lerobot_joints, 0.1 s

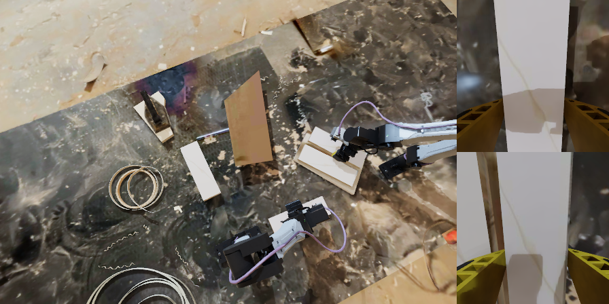R joints 54 85 42 -29 6 19, 182 -176 36, 26 18 -95, 57 -82 0, 79. L joints -91 83 35 -24 1 1, -8 128 22, -2 -32 -95, -100 5 0, 79. Camera 114 395 1023, 25 -11 -96, -42 -91 0
{"right_j1.pos": 54.3, "right_j2.pos": 85.2, "right_j3.pos": 41.5, "right_j4.pos": -28.8, "right_j5.pos": 6.2, "right_j6.pos": 18.5, "right_grip.pos": 84, "left_j1.pos": -91.4, "left_j2.pos": 82.9, "left_j3.pos": 35.2, "left_j4.pos": -24.0, "left_j5.pos": 0.7, "left_j6.pos": 1.4, "left_grip.pos": 84}

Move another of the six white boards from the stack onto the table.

{"right_j1.pos": 54.3, "right_j2.pos": 85.2, "right_j3.pos": 41.5, "right_j4.pos": -28.8, "right_j5.pos": 6.2, "right_j6.pos": 18.5, "right_grip.pos": 46, "left_j1.pos": -91.4, "left_j2.pos": 82.9, "left_j3.pos": 35.2, "left_j4.pos": -24.1, "left_j5.pos": 0.7, "left_j6.pos": 1.4, "left_grip.pos": 46}
